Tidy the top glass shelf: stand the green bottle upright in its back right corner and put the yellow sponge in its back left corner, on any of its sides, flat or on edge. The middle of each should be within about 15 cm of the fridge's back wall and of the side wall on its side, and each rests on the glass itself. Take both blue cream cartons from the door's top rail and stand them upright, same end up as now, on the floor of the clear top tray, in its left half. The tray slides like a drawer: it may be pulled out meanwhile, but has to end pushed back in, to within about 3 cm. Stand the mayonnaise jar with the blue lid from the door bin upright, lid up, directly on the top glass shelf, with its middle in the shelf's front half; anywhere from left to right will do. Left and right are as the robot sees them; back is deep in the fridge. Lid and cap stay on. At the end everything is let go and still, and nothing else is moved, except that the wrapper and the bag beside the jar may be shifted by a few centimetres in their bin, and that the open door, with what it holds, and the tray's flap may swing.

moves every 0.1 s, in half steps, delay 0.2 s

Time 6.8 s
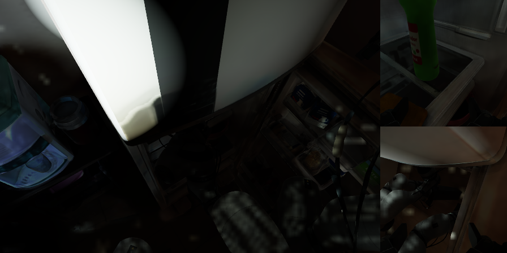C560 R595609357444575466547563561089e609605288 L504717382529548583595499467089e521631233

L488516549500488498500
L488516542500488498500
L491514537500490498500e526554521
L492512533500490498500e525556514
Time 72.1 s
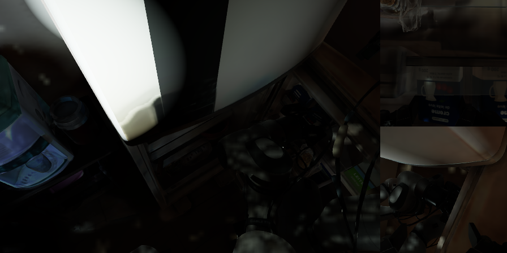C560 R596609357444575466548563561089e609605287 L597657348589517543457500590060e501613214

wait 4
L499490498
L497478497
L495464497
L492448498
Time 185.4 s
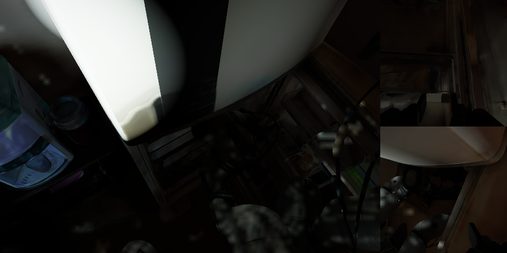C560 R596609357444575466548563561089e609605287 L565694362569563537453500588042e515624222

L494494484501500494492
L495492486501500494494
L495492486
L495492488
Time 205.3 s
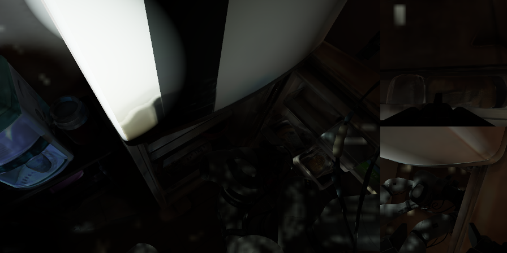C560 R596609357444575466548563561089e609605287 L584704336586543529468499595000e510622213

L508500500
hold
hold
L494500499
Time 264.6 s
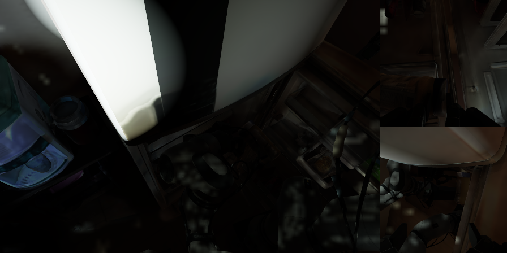C560 R596609357444575466548563561089e609605287 L542685350566552555441489580027e498617201

L426502490515468541490
L433504490516466545490
L447504491518464546490
L454502495519464548490
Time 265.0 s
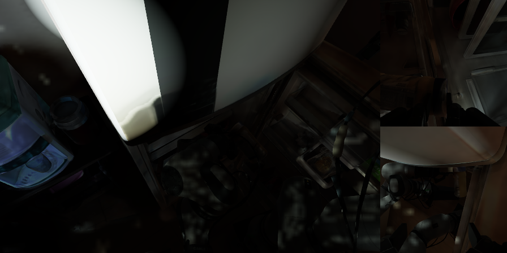C560 R596609357444575466548563561089e609605287 L532686349550558564436475573027e500624193

L464498497519464548490
L471494501519464548490
L476490504519466548490
L477486509521466548490
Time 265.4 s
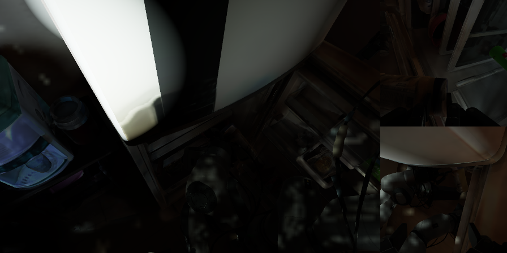C560 R596609357444575466548563561089e609605287 L527687347527562573435455561027e503633186

L470486513521466550490
L459488517518464552490
L441490521518462554490
L430490526517462556490e551636511
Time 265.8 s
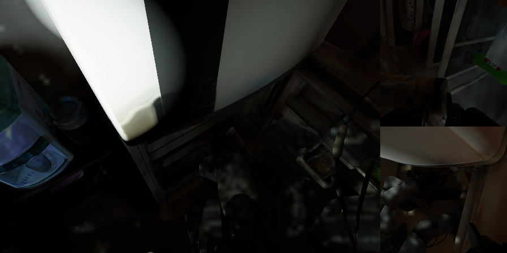C560 R596609357444575466548563561089e609605287 L527688345501562579441436550027e507648180

L411492527521464557490e544618515
L399494527521466557490
L387496524522472551490
L377496523523476547490e520580511
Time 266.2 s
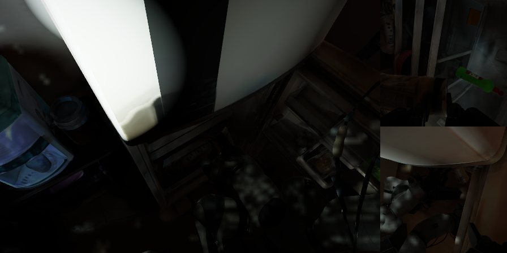C560 R596609357444575466548563561089e609605287 L520688347475555580454421540027e512664179

L380492520525480541490e513564507
L378490519526486537490
L380490520526490535490
L386490519525492531490
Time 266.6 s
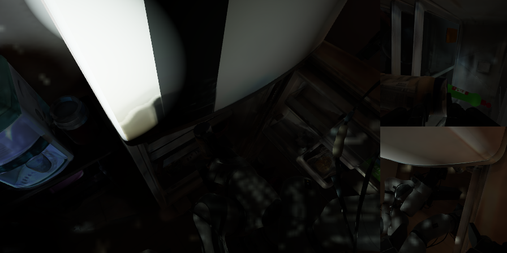C560 R596609357444575466548563561089e609605287 L507690349458543580467410531027e515672180

L383488523525490533490
L382486529525490533490
L390484528523492530490e528554538
L392484544520492526490e543536560
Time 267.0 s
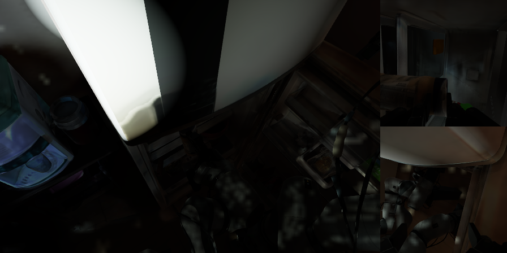C560 R596609357444575466548563561089e609605287 L494692351452531582478405523027e516676182

L398486555518494521490
L410488556514494518490
L419496562509496513490
L431504561504496507490
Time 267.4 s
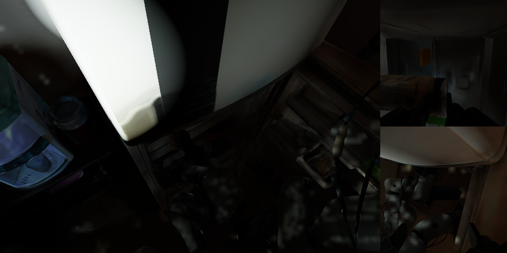C560 R596609357444575466548563561089e609605287 L481691357447520583488402516027e521680189

L446510559
L463510542
L469510536
L472510528
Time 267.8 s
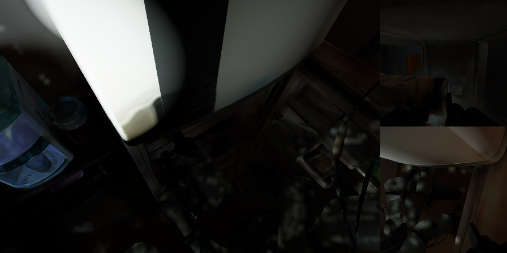C560 R596609357444575466548563561089e609605287 L473691365445515582490401511027e528678201

L473510524
L471510524
L472508520
L474508520
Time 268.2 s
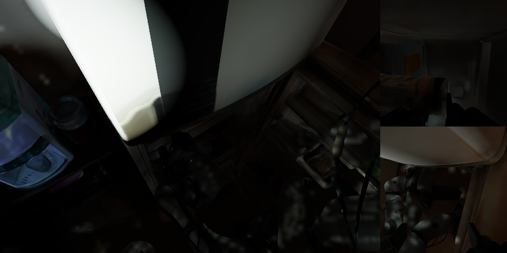C560 R596609357444575466548563561089e609605287 L470691369445515582489401511027e531675208

L474508520
L474508520
L475508519
L478508513
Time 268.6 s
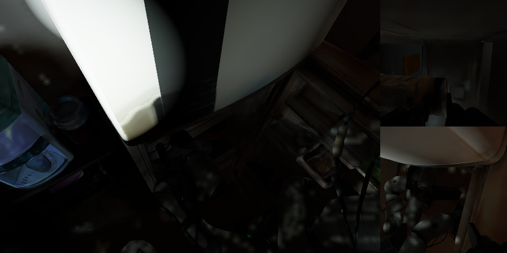C560 R596609357444575466548563561089e609605287 L469692371445515582489401511027e532674212

L483506510
L486506505
L487504503
L487504503
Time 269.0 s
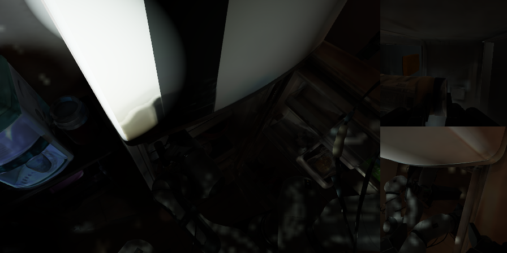C560 R596609357444575466548563561089e609605287 L467692373445516582489401511027e533673215

L485504502
L485504502
L487504501
L492502498
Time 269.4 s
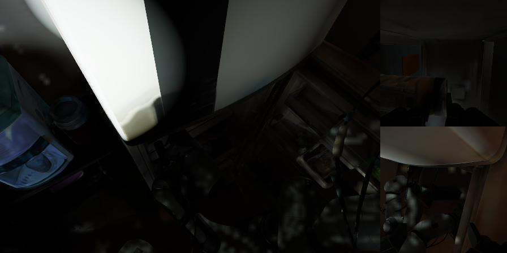C560 R596609357444575466548563561089e609605287 L467692374445515582490401512027e533672216

L497500497
L501500496
L501498496
L501498496
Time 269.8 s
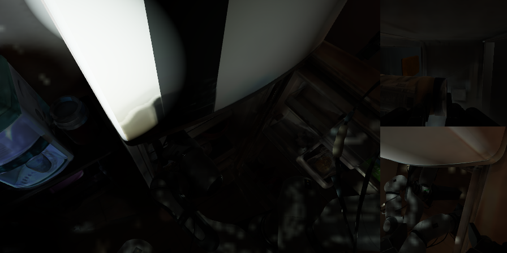C560 R596609357444575466548563561089e609605287 L466693374445515582491401513027e533672218

L501498496
L501498496
L501498496
L501498496
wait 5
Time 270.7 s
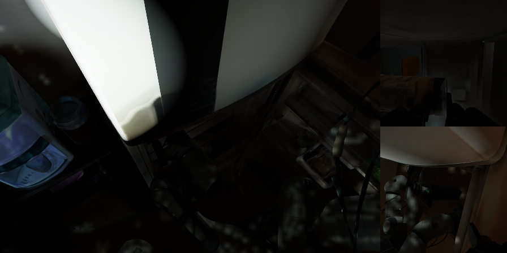C560 R596609357444575466548563561089e609605287 L466693374445515582492401513027e533671217

hold
L500504502
L500510502
L500514502
L500520502
L500522502
L500522502
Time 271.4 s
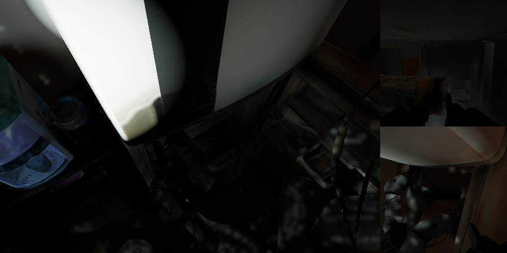C560 R596609357444575466548563561089e609605287 L466693373445515582492401513026e533671217

L499516504
L499512504
L499512504
L499512504
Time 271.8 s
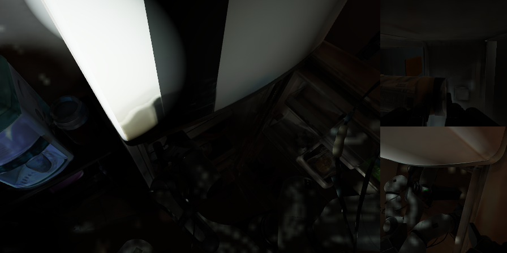C560 R596609357444575466548563561089e609605287 L466695373445516582493401514026e533672217

L499512504
L499512504
L499512504
L499512504
L499512504
L499510504
L499510504
